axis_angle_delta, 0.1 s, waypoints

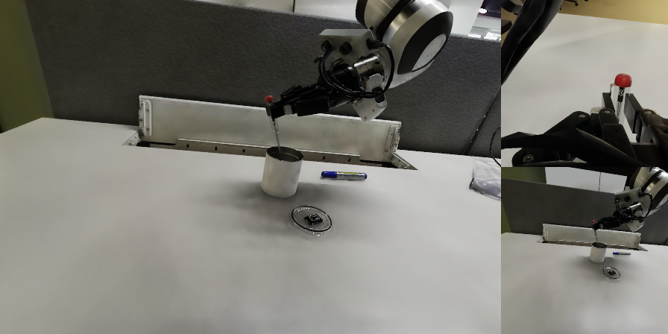R 585 145 194, -24 90 -38, 97 25 -1, 18. Camera 100 223 311, 89 -8 -45, -4 -99 11

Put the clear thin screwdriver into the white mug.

position: 0.8 -1.3 -4.2; rotation: 0.28 -0.53 0.80 1.1; gripper: 0.0
